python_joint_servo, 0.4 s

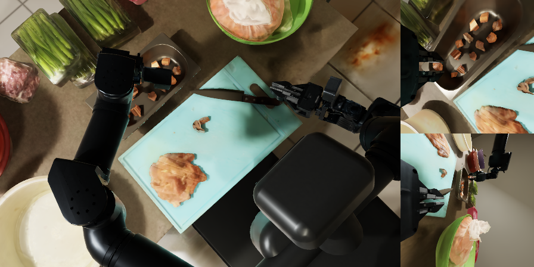R joints 72 -20 -15 -149 -22 3 9, 253 -234 132, 90 32 -28, 32 -95 -6, 8. L joints -85 18 -102 -70 -12 10 -86, 550 104 104, 6 25 -97, -70 70 14, 22. Camera 206 108 1012, 11 -11 -99, -68 -73 0
right.servo_j([1.259, -0.357, -0.267, -2.595, -0.385, 0.046, 0.151])
right.gripper.move(0.008)
left.servo_j([-1.485, 0.319, -1.779, -1.230, -0.211, 0.168, -1.494])
left.gripper.move(0.022)

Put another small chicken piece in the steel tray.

right.gripper.move(0.009)
left.servo_j([-1.419, 0.278, -1.796, -1.091, -0.229, 0.245, -1.441])
left.gripper.move(0.016)
